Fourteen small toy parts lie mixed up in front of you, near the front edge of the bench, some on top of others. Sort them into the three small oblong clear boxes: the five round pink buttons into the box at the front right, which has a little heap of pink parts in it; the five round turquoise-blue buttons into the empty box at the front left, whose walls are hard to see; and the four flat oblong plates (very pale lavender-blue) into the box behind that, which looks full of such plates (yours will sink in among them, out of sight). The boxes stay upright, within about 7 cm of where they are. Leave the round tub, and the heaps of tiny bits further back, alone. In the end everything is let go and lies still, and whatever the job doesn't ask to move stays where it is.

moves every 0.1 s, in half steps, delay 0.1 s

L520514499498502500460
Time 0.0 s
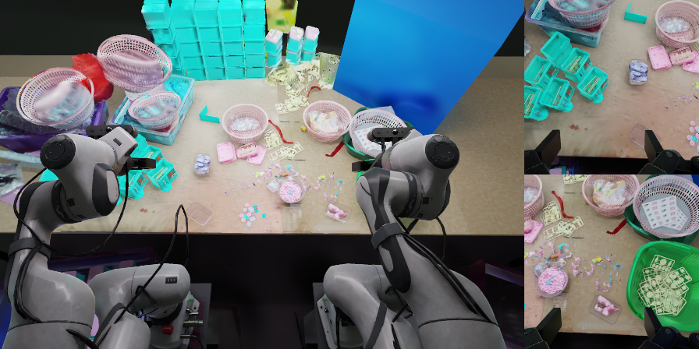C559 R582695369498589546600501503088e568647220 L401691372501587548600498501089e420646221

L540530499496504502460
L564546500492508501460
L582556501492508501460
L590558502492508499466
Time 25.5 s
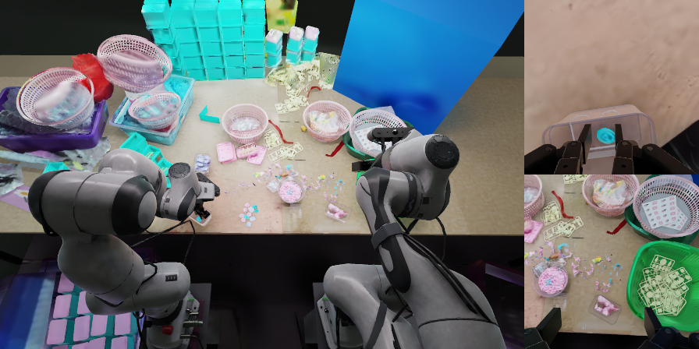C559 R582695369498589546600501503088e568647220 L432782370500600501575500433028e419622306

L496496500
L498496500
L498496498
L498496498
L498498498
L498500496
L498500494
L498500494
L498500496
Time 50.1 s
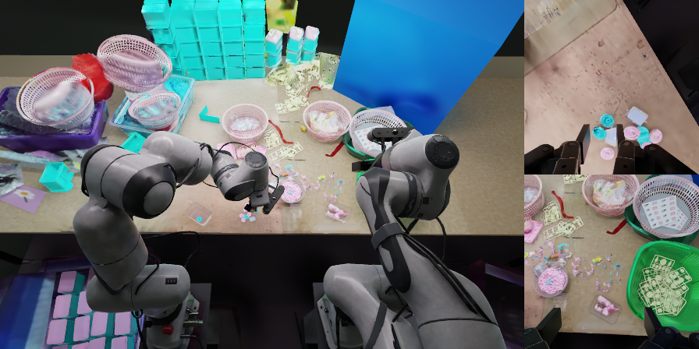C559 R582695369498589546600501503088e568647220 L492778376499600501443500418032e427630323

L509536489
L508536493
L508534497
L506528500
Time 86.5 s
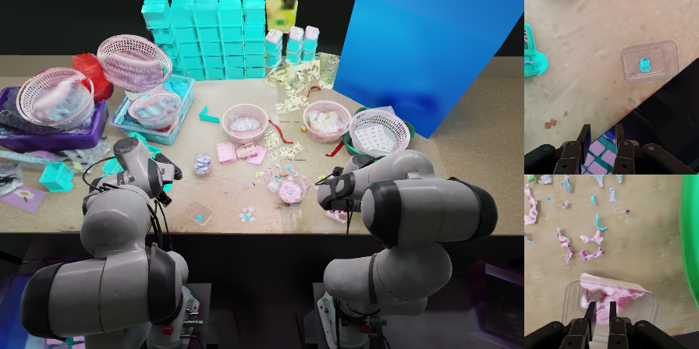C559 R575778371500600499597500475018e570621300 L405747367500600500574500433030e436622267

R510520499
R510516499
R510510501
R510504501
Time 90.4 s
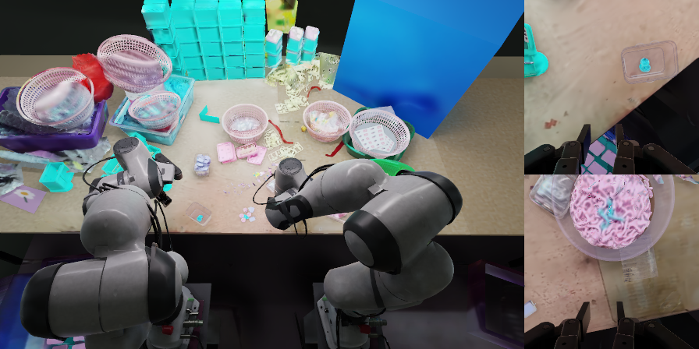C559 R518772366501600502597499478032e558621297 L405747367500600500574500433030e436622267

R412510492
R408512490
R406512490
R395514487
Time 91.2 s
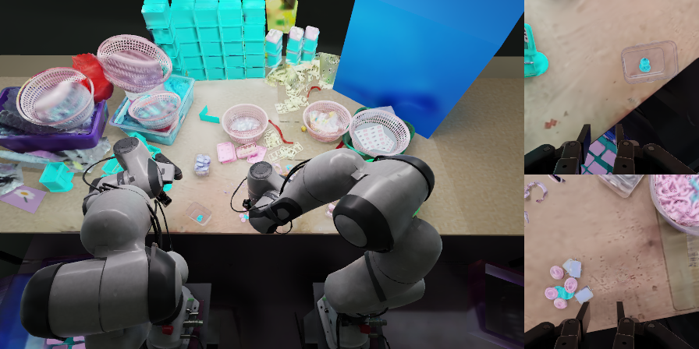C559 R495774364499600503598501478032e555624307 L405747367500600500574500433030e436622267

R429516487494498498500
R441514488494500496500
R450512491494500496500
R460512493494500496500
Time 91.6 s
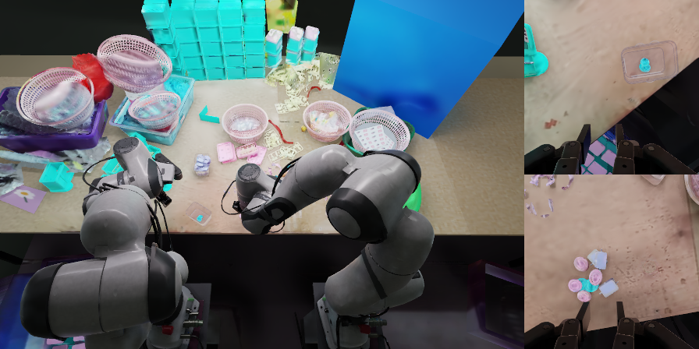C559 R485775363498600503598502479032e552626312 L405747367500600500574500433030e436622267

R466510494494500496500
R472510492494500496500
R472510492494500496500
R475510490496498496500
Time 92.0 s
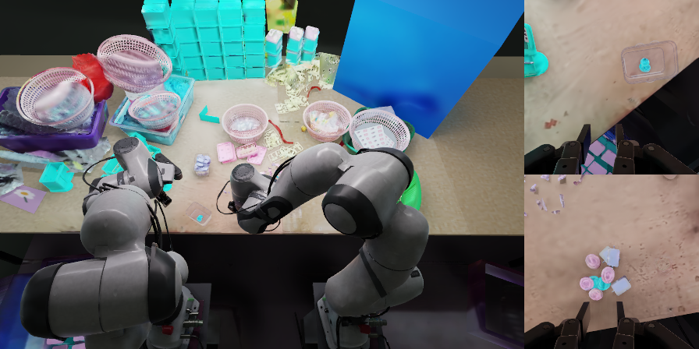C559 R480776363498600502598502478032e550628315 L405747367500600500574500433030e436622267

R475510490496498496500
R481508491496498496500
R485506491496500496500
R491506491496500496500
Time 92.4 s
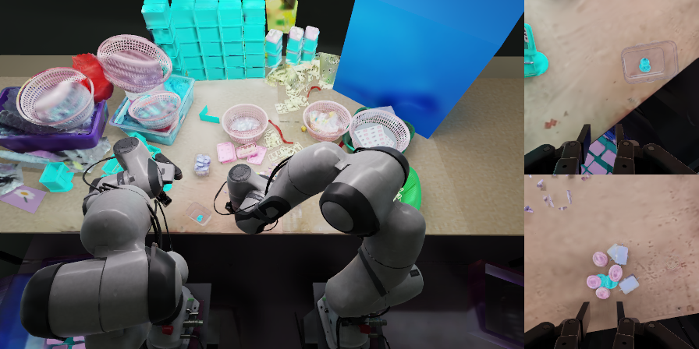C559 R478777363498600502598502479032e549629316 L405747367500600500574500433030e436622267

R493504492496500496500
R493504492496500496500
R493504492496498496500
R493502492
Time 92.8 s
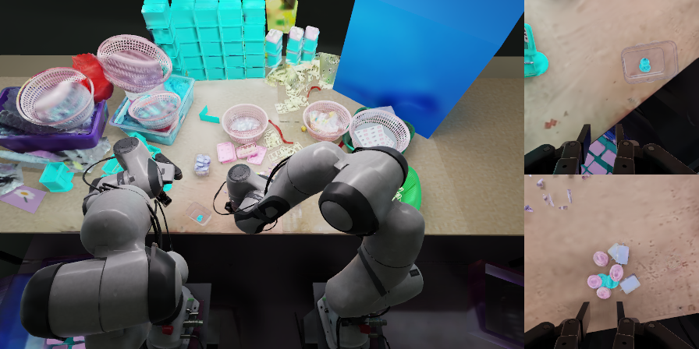C559 R478777363499600501598502479032e549629317 L405747367500600500574500433030e436622267

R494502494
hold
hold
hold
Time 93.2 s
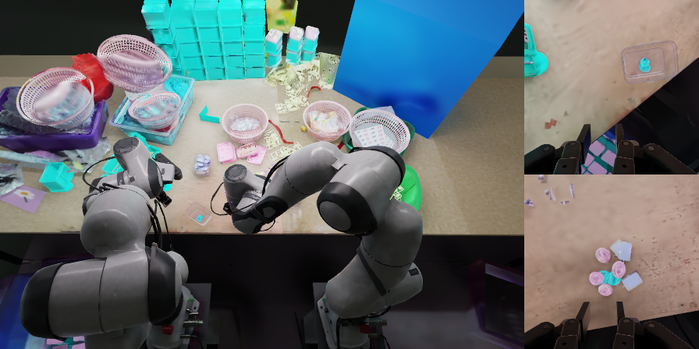C559 R477778362500600500598500480032e548630317 L405747367500600500574500433030e436622267

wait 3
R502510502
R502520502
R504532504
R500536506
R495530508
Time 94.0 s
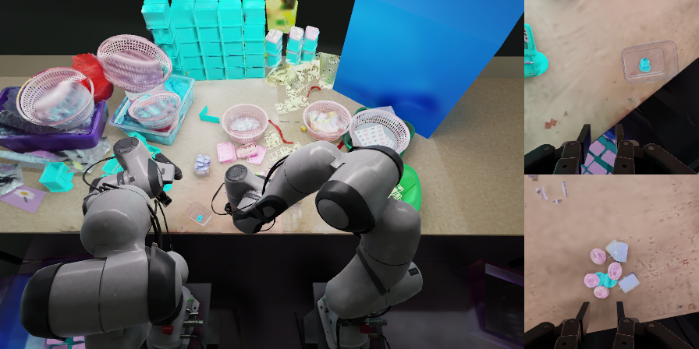C559 R478780362501600499598499479032e548630318 L405747367500600500574500433030e436622267

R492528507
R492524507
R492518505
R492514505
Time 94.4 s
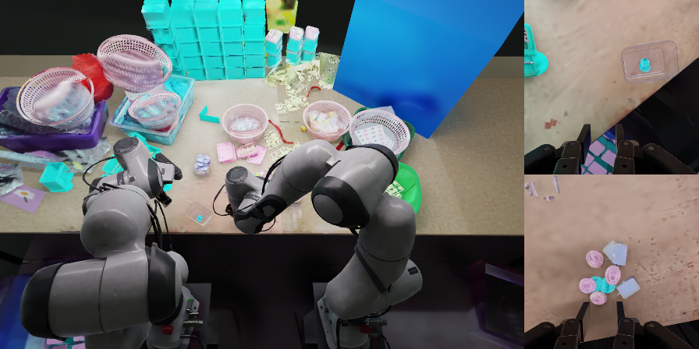C559 R479784362502600498598498479032e546633321 L405747367500600500574500433030e436622267

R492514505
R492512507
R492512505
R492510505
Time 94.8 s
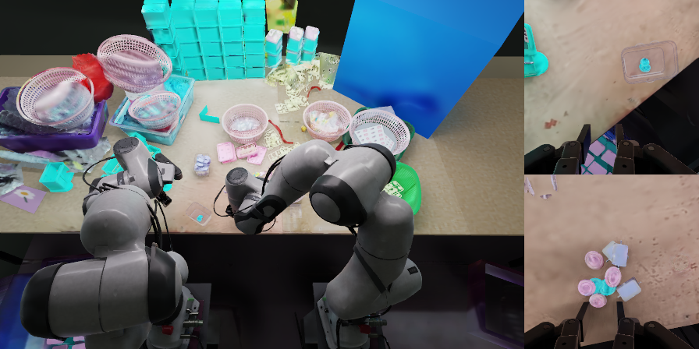C559 R478785362502600498598498479032e546634322 L405747367500600500574500433030e436622267

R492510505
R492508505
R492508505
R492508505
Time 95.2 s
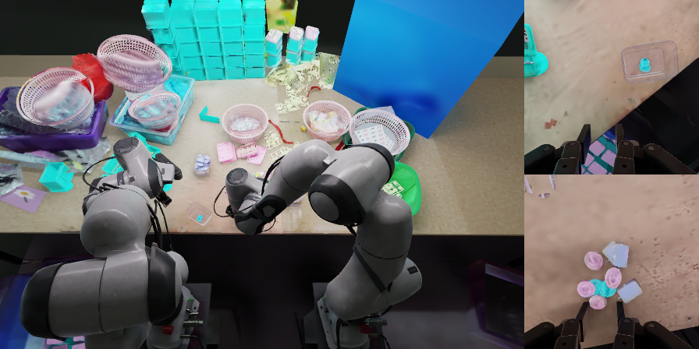C559 R478786362502600498598498479032e545634323 L405747367500600500574500433030e436622267

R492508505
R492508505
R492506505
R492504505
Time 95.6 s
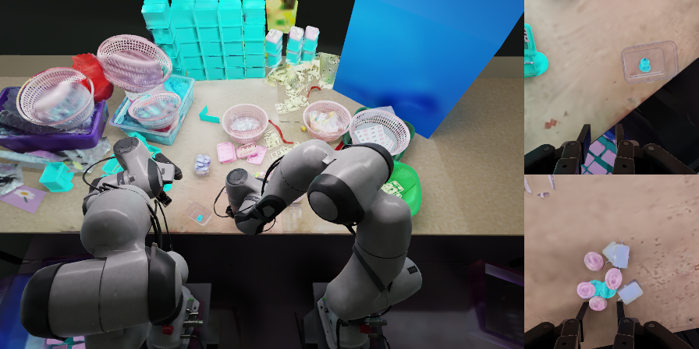C559 R478787362502600498598498479032e545634323 L405747367500600500574500433030e436622267

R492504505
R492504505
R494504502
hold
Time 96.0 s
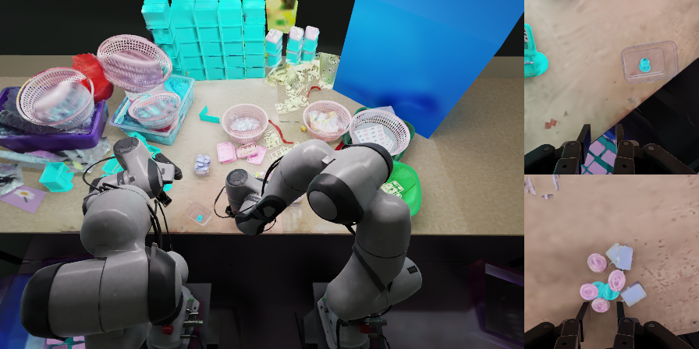C559 R478787363501600499598499479032e545635324 L405747367500600500574500433030e436622267

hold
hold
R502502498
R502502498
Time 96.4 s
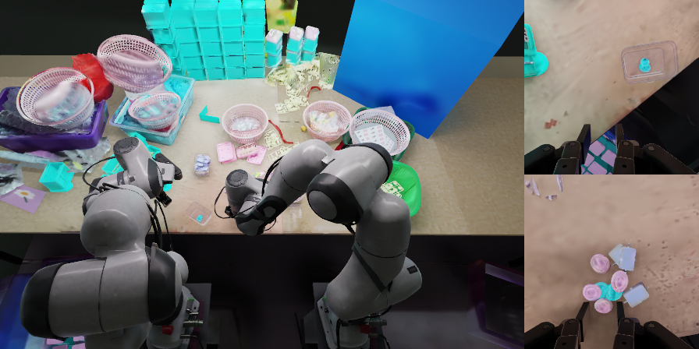C559 R477787363500600500598500479032e545635324 L405747367500600500574500433030e436622267

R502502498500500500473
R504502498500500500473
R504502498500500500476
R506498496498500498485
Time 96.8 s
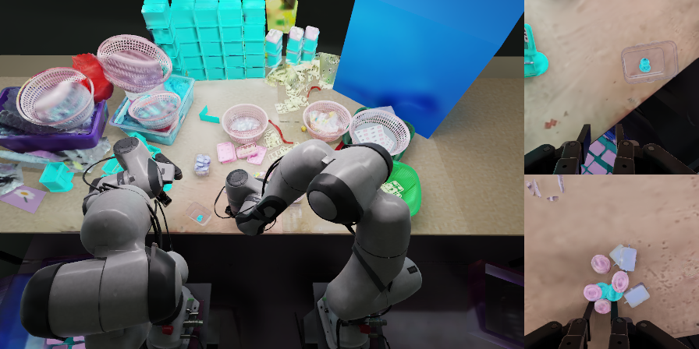C559 R477787363500600500598500479020e545635324 L405747367500600500574500433030e436622267

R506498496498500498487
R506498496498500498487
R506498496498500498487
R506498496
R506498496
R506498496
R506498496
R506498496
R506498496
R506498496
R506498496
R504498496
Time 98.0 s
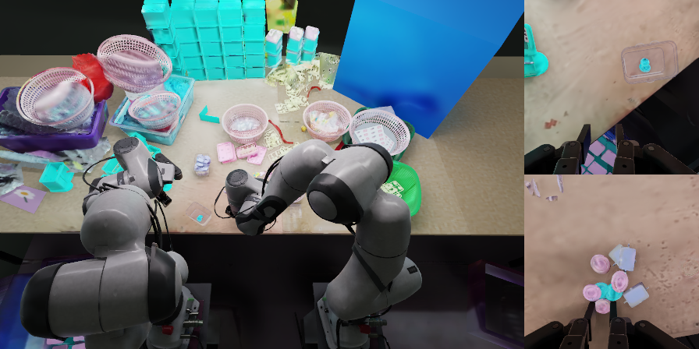C559 R477787363500600500598500479018e545635324 L405747367500600500574500433030e436622267

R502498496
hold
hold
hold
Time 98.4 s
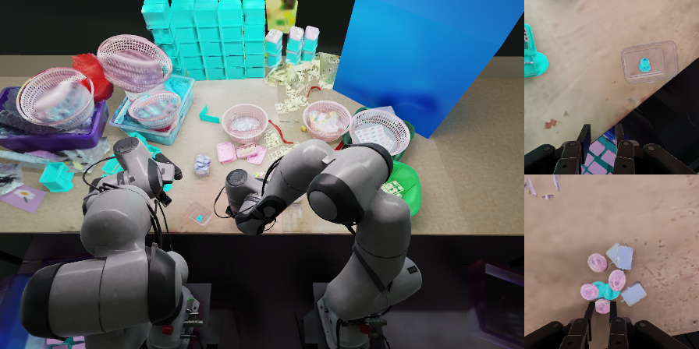C559 R478787363501600499598499479018e545635324 L405747367500600500574500433030e436622267

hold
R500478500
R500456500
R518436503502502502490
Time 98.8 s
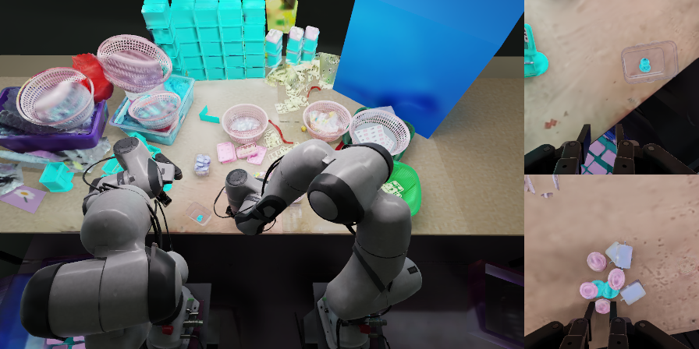C559 R478787362501600498598499479018e545634323 L405747367500600500574500433030e436622267

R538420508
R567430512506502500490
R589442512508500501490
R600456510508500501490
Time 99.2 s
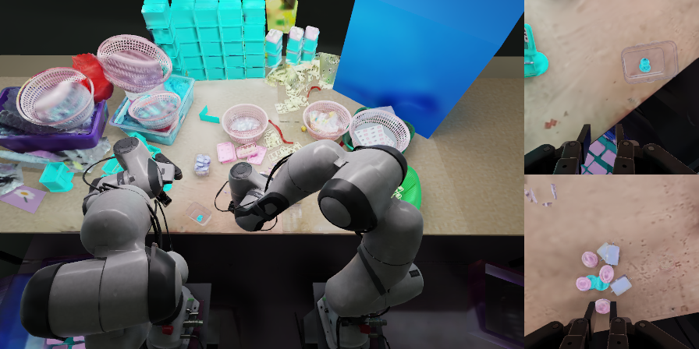C559 R482779363500600497598499478018e550630317 L405747367500600500574500433030e436622267

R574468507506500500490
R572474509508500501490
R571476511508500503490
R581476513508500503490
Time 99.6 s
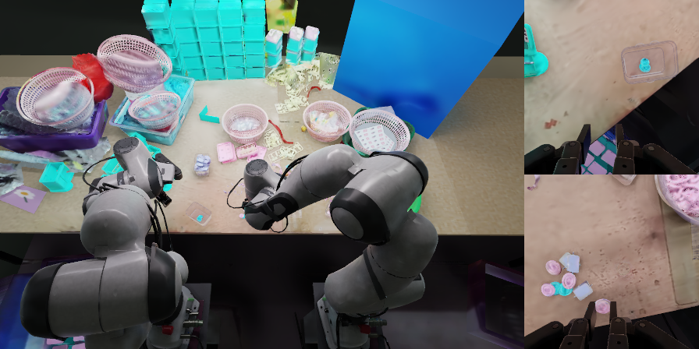C559 R495776363502600496598497478018e554625310 L405747367500600500574500433030e436622267

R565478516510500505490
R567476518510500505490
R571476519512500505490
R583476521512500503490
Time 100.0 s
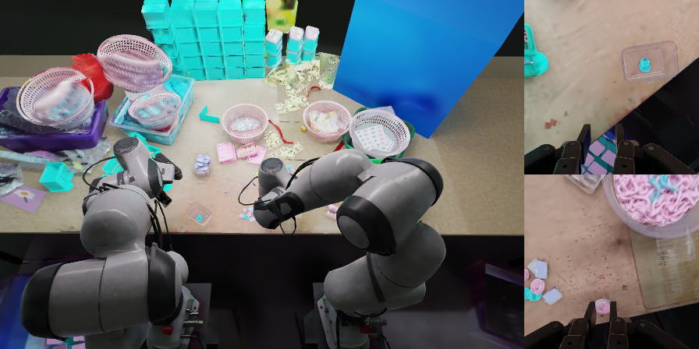C559 R507775362502600495597497478018e557623304 L405747367500600500574500433030e436622267

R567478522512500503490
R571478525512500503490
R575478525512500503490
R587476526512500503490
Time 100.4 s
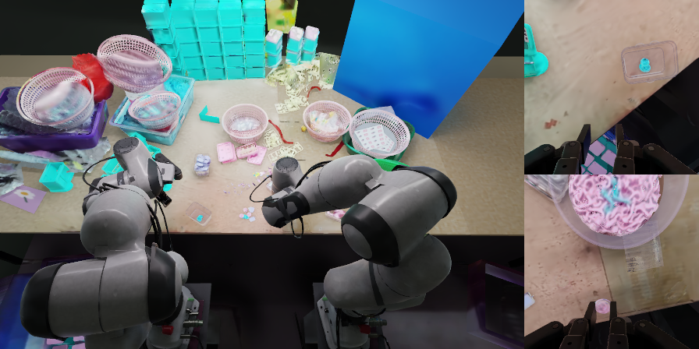C559 R517774362501600495597497478018e558621299 L405747367500600500574500433030e436622267

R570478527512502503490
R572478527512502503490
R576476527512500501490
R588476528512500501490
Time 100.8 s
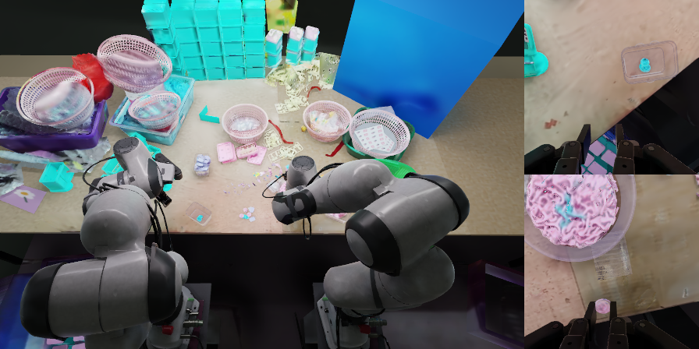C559 R530773363501600495597498477018e560620294 L405747367500600500574500433030e436622267

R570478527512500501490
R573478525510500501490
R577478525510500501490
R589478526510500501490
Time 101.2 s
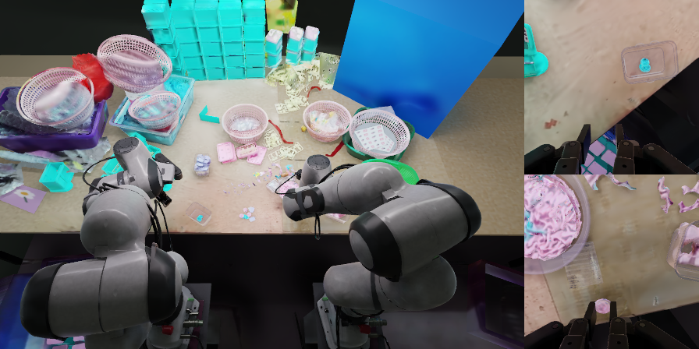C559 R540772364501600496597498477018e561619291 L405747367500600500574500433030e436622267

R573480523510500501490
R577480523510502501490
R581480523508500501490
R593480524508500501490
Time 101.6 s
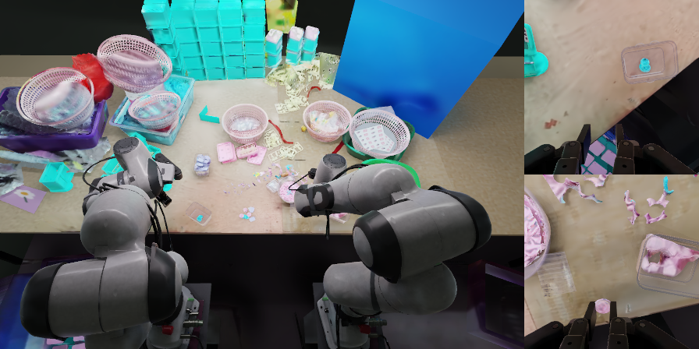C559 R551771365500600496597499476018e563619289 L405747367500600500574500433030e436622267

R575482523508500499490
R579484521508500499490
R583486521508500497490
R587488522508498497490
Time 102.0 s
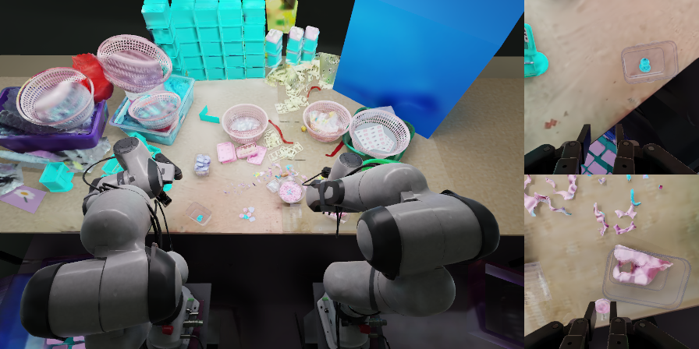C559 R563771366499600497597501475018e565619288 L405747367500600500574500433030e436622267

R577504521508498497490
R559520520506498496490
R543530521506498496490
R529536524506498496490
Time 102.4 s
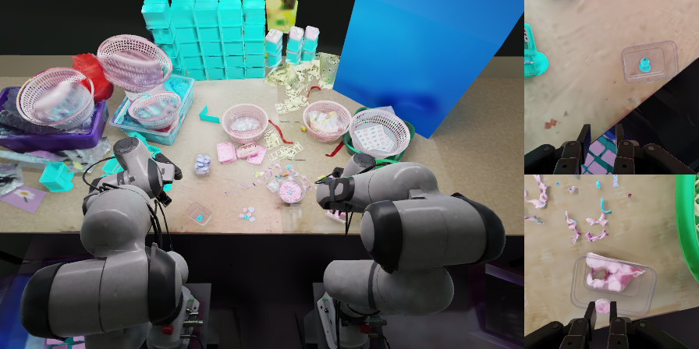C559 R573772365498600497597501475018e567619290 L405747367500600500574500433030e436622267

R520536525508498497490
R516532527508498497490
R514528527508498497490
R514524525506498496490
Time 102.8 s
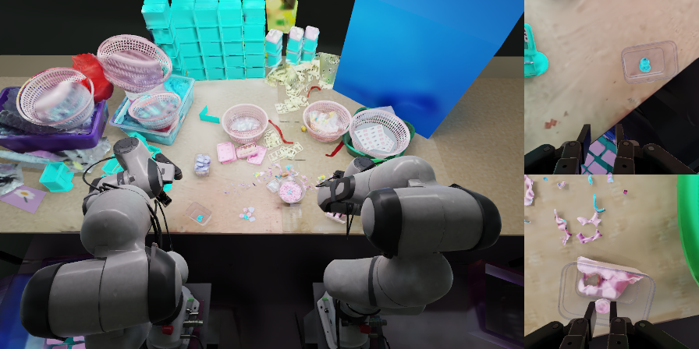C559 R574777365498600497597501475018e569620296 L405747367500600500574500433030e436622267

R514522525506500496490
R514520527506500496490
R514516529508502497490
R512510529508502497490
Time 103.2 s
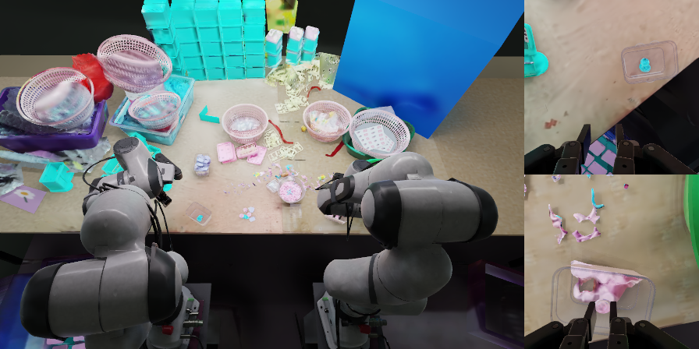C559 R575780365499600497597501476018e570621299 L405747367500600500574500433030e436622267

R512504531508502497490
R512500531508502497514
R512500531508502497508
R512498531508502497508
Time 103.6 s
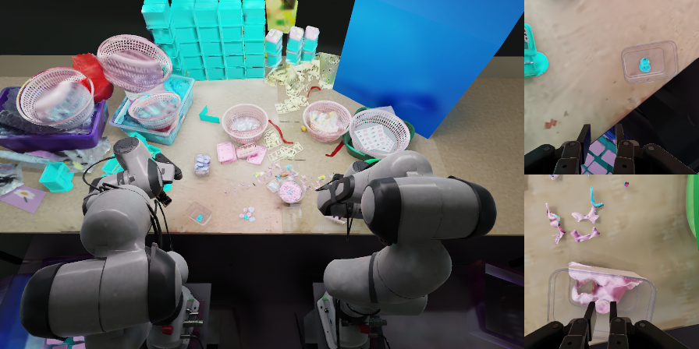C559 R575781365499600497597501476022e570621301 L405747367500600500574500433030e436622267

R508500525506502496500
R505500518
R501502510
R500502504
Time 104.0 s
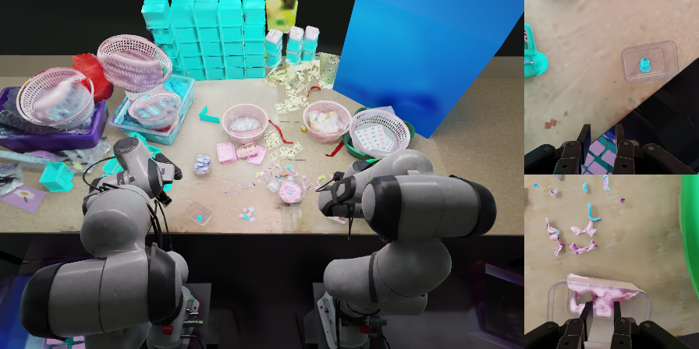C559 R576781368500600500597500475026e571621302 L405747367500600500574500433030e436622267

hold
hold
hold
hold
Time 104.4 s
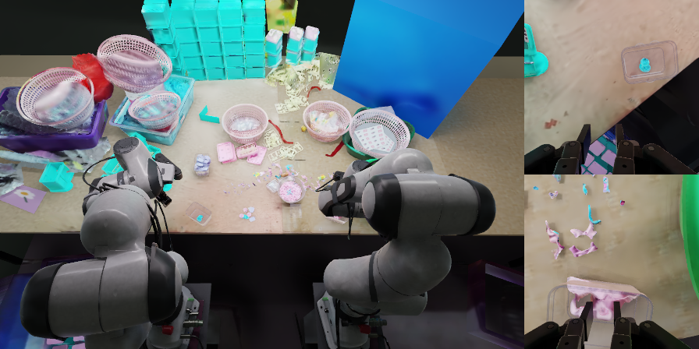C559 R576781369500600500597500475026e571621303 L405747367500600500574500433030e436622267

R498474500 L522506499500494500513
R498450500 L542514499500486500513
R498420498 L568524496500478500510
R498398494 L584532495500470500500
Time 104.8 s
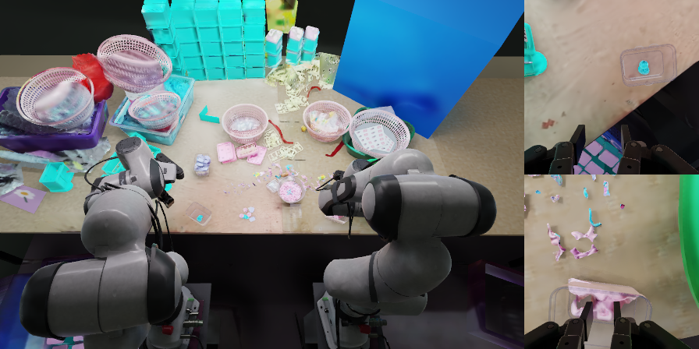C559 R577780369501600501597499475026e571621301 L407747367500600500577500436043e436622267

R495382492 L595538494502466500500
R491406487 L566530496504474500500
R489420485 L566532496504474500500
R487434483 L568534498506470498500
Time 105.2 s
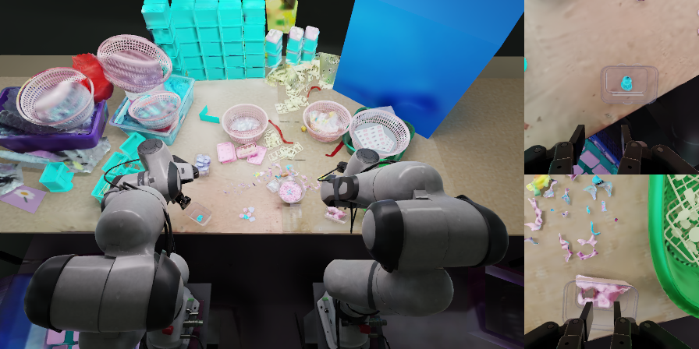C559 R578767371502600501596498474026e567619287 L420751367499600498585499447043e437623267

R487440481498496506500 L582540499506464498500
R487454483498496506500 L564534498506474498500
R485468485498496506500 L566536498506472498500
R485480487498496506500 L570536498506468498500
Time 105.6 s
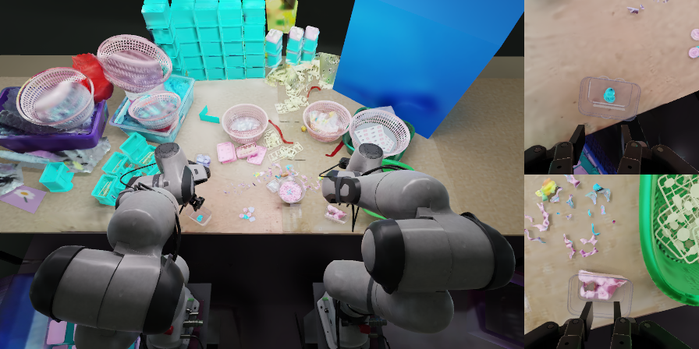C559 R578760370503600501596497474026e566619279 L430755366499600498591500459043e438623268

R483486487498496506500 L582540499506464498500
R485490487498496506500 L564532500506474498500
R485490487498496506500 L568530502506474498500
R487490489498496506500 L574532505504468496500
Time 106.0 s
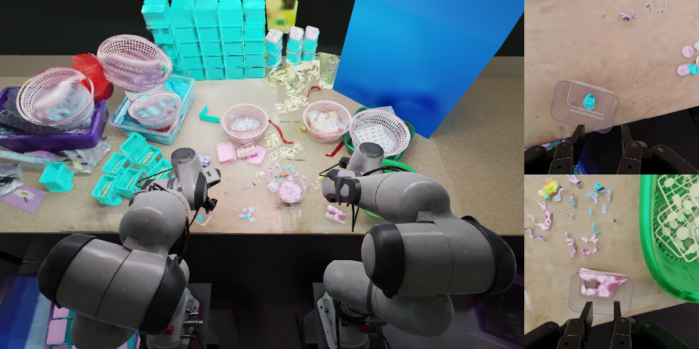C559 R578759370503600501596498474026e566619278 L439759365499600498596501472043e438622270

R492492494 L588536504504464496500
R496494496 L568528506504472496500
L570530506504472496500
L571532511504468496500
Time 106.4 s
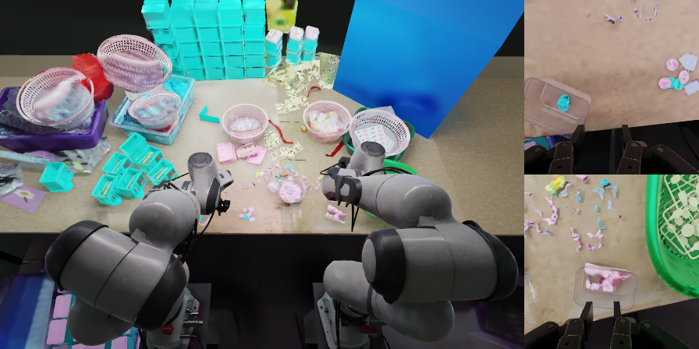C559 R576758369500600500597500476026e565619276 L451763363498600498599502486043e439622275

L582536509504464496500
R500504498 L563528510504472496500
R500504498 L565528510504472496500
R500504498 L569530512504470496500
